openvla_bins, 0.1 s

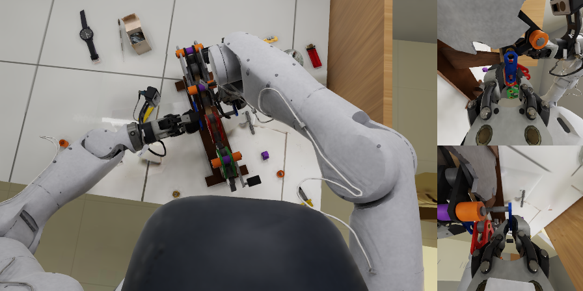R 38 -118 899, 0 19 98, 95 -30 6, 6. L -62 -73 905, 95 -31 7, 0 -20 -98, 22. Camera 1030, 0 -21 -98

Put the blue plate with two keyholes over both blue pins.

127 128 128 128 128 128 0 128 128 128 128 127 128 33
